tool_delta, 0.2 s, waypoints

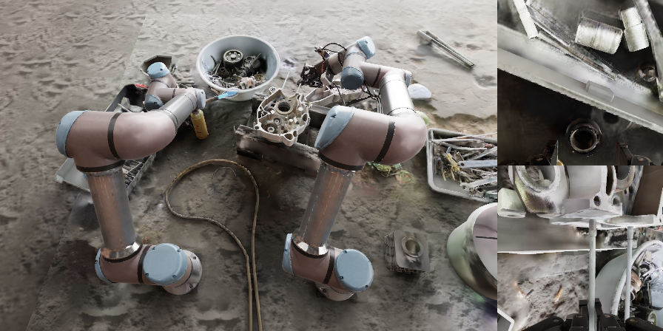R 220 832 885, -63 74 23, -70 -67 25, 8. L -298 986 803, 21 98 0, 3 -1 100, 60. Camera 1028, -1 87 49, 100 1 0

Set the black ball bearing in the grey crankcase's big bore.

R500500500500500500492 L500498523501500500501
